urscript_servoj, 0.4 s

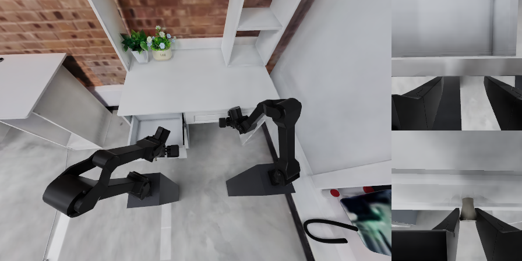R joints 21 132 45 36 14 16, 404 -200 -118, 66 -1 -75, 0 -100 2, 15. L joints -27 79 19 -16 -7 -25, 184 237 -45, 25 0 -97, -3 -100 -1, 46. Camera -50 78 666, 45 -4 -89, -8 -100 0
servoj([0.3728, 2.3061, 0.7867, 0.6272, 0.2525, 0.2726]) # right
rq_move(212) # right
servoj([-0.4763, 1.3845, 0.3289, -0.2869, -0.1153, -0.4313]) # left
rq_move(118) # left

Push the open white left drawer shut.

servoj([0.3731, 2.3129, 0.7904, 0.6401, 0.2613, 0.2721]) # right
rq_move(137) # right
servoj([-0.3493, 1.6060, 0.4973, -0.1502, -0.1041, -0.3013]) # left
